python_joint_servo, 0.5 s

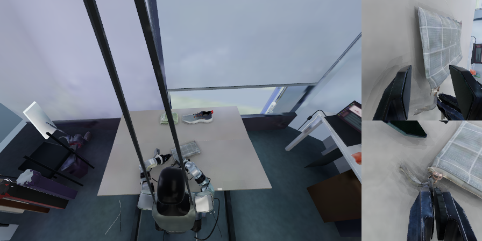R joints -37 -18 27 -22 10 75 27, 293 6 36, 41 57 -72, 82 -57 2, 5. L joints -34 14 23 14 -101 74 45, 339 75 40, 53 -66 -52, 19 -51 84, 39. Camera -129 -52 1052, 63 4 -77, 4 -100 -2
right.servo_j([-0.638, -0.311, 0.465, -0.378, 0.175, 1.302, 0.470])
right.gripper.move(0.005)
left.servo_j([-0.590, 0.252, 0.400, 0.238, -1.757, 1.296, 0.786])
left.gripper.move(0.039)

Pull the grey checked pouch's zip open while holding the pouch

right.servo_j([-0.646, -0.316, 0.457, -0.377, 0.187, 1.292, 0.485])
right.gripper.move(0.000)
left.gripper.move(0.038)
